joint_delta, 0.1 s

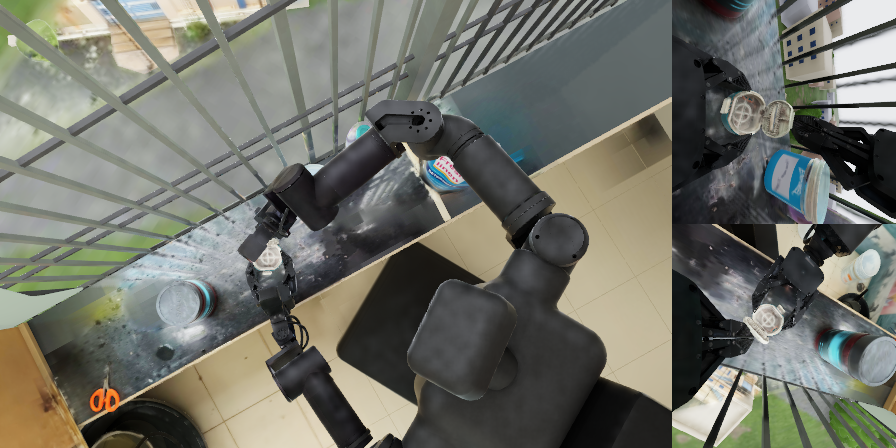R joints 101 -158 -85 -89 -45 56 22, 494 17 91, 19 29 -94, 98 -11 16, 0. L joints 3 21 -20 -97 6 19 -20, 464 70 14, 66 -56 -50, -65 -76 0, 76. Camera 286 9 1407, 5 -8 -100, -85 -53 0

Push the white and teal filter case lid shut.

R517468484490481533464500 L500500500500500500500489
